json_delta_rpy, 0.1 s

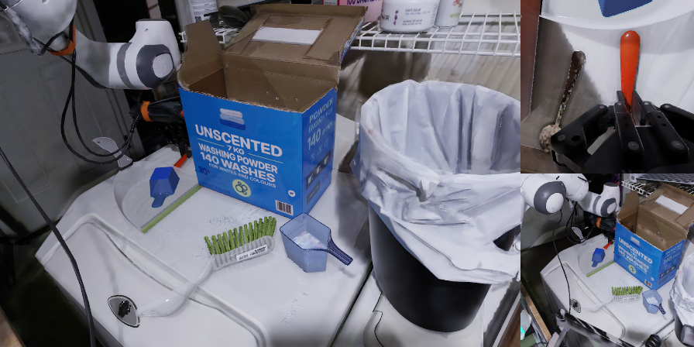R 633 150 18, 0 0 -100, -36 93 0, 17. Camera 195 -501 443, 62 54 -57, 61 -79 -8

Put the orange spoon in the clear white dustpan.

{"arm": {"position": {"x": -0.8, "y": 2.2, "z": 20.8}, "grip": 0.00}}
